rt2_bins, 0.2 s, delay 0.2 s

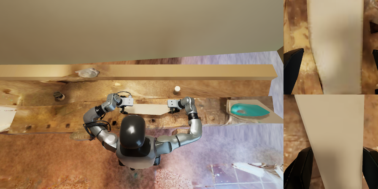R 256 -203 42, -6 59 -81, 100 6 -3, 50. L 245 78 78, -5 -45 -89, -100 5 3, 81. Camera -40 -36 1045, 37 2 -93, 4 -100 -1

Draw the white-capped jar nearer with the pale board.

0 128 128 128 128 128 128 145 128 127 128 126 127 130 0
